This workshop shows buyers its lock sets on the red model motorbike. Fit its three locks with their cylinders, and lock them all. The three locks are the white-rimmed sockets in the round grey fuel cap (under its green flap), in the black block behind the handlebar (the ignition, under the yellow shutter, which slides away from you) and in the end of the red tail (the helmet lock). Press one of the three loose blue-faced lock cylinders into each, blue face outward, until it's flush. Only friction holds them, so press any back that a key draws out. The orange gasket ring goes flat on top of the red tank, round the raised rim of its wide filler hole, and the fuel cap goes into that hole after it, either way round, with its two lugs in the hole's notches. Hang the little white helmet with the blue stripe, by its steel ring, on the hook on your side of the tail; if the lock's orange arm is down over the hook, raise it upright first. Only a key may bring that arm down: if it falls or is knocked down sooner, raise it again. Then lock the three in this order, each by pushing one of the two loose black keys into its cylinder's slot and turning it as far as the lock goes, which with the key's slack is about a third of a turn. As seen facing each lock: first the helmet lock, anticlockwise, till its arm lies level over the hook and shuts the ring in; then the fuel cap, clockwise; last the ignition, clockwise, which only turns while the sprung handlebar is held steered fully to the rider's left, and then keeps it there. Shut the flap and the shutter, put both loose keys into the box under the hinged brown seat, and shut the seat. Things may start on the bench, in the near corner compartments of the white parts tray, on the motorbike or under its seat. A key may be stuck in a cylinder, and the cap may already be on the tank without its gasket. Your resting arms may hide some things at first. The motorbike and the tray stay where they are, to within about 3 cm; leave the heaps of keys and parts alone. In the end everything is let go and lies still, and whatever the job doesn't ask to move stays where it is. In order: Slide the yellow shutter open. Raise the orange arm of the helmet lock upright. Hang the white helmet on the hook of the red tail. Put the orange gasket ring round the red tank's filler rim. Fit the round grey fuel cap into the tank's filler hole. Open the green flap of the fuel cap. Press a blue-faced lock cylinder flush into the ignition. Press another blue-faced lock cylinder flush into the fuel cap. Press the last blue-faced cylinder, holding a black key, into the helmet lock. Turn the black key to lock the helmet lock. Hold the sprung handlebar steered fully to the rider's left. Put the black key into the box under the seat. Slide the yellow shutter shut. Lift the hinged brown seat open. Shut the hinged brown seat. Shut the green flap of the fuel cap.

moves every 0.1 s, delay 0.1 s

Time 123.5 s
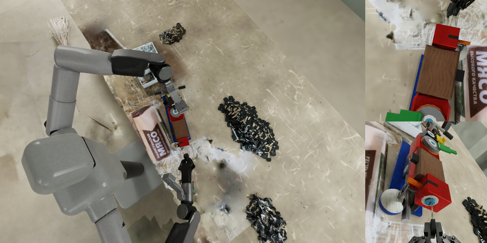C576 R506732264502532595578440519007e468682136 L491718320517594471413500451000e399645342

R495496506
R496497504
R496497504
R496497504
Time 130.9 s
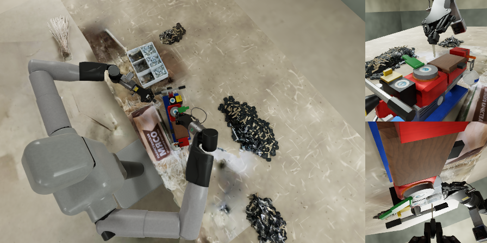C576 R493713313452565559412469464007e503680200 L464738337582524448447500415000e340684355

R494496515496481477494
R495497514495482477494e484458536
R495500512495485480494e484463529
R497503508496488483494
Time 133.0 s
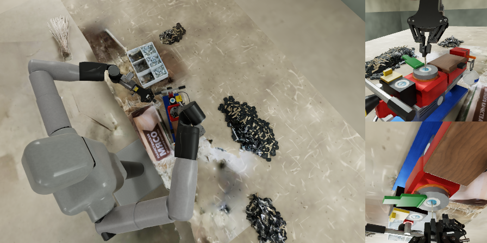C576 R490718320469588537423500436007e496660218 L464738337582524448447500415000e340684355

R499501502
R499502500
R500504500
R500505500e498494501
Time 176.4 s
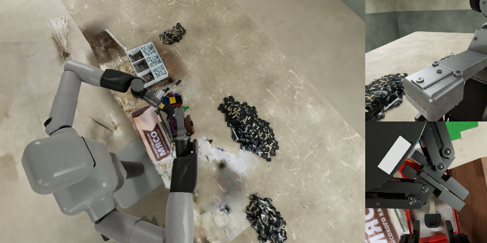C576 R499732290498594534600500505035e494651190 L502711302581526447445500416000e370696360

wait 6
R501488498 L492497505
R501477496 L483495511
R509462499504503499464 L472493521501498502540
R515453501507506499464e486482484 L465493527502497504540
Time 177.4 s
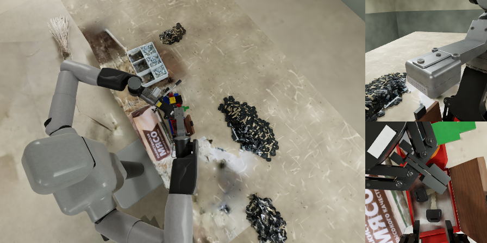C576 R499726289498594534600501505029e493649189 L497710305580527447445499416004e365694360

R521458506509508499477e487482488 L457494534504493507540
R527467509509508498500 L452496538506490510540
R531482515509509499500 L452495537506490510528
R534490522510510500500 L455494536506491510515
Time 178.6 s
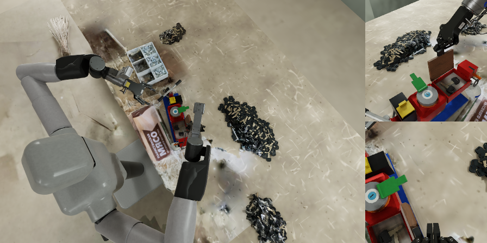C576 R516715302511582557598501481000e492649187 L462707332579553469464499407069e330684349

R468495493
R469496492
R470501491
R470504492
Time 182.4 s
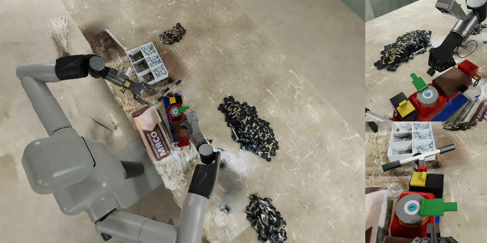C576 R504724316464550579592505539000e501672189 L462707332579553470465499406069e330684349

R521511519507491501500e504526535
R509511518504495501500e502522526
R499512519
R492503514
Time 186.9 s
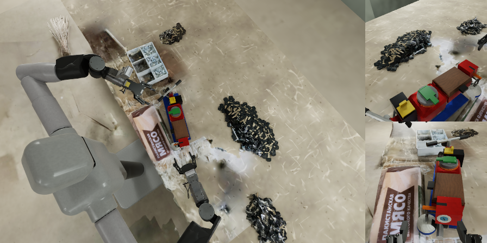C576 R500718261464538585593502538070e475686141 L462707332579553470465499406069e330684349

hold
hold
hold
hold
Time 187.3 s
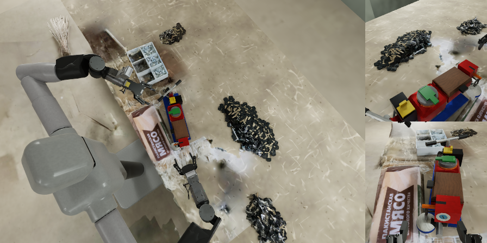C576 R500718261465538585593502537070e475686141 L462707332579553470465499406069e330684349

hold
hold
hold
hold
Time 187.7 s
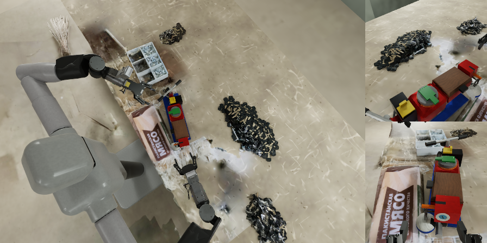C576 R501718261465538586593502537070e475686141 L462707332579553470465499406069e330684349

hold
hold
hold
hold
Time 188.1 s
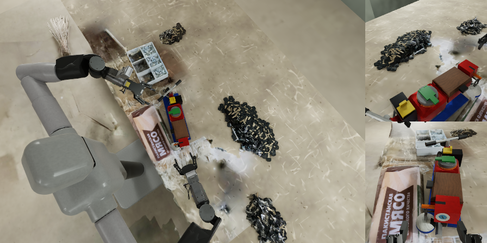C576 R501718261465538586593502537070e475686141 L462707332579553470465499406069e330684349

done
